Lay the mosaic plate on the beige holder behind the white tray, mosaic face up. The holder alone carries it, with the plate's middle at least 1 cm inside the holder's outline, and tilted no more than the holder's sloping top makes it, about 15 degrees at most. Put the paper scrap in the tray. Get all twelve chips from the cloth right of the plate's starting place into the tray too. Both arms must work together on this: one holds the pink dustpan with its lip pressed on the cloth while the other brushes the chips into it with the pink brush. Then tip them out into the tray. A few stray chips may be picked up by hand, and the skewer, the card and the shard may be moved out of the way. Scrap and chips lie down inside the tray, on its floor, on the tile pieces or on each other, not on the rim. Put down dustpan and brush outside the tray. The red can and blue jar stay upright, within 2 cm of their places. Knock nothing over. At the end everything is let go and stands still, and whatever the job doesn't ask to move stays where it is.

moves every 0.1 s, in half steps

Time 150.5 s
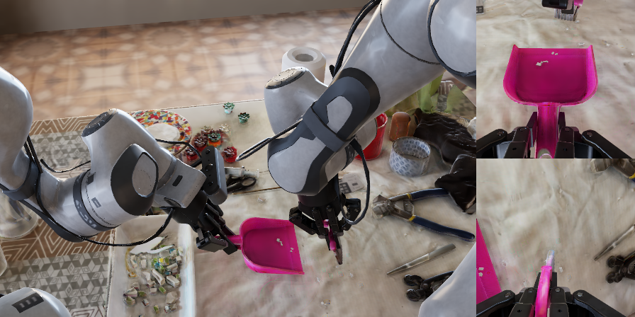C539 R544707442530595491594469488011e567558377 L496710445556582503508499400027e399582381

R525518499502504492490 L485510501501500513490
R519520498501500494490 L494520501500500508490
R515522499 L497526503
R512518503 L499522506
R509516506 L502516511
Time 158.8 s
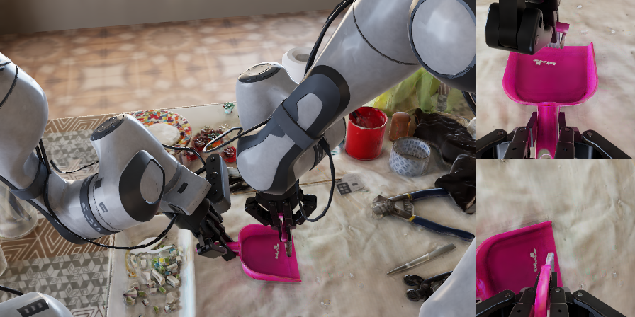C539 R523707447517598498598483490011e564560379 L495716446553585503507500400027e404582384

R598480456498470483490 L492502498
R588478462499474485490 L497502497
R588478462499472485490 L499502496
R588478464501472486490 L501500496
R581478466501474488490 L501500496
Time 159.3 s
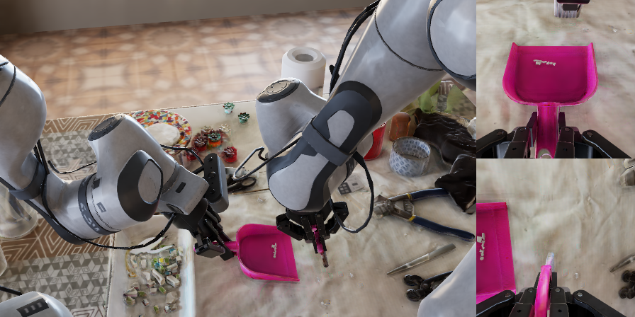C539 R539709442527596500596473505011e567558375 L494716446553585504508500400027e403582384

R574478469502476490490 L501500496
R563478475502478492490 L501500496
R554476477502480492490 L501500496
R541476482501484494490 L501500496
R532476486503486497490 L501500496
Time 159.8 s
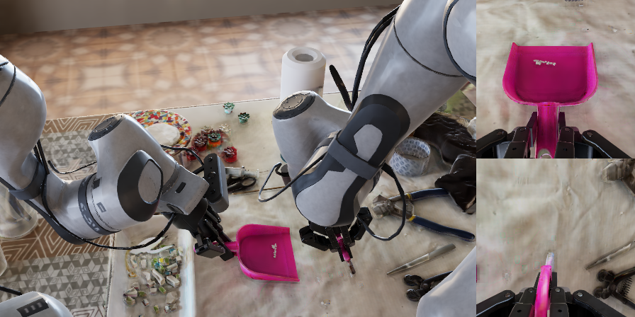C539 R549709438533594503593467514011e570557372 L494716446553585503508499400027e403582384

R529476490502486498490
R527478489502488498490
R524478491500490498490
R518484494502492498490
R511488496502492500490
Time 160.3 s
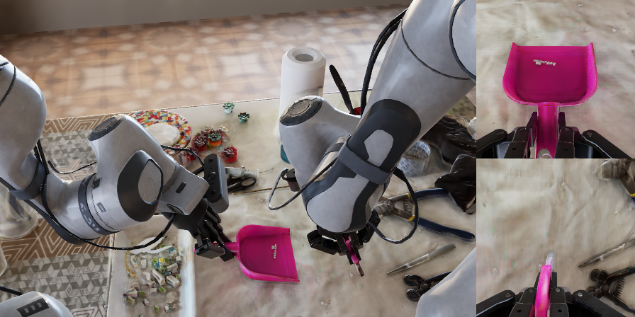C539 R552710437534594504592466517011e570556371 L494716446553585503508499400027e403582384

R507494497502494500490
R507492497
R505490497
R504488499
R504488499
R504488499
R502488498
R502488498
R502488498
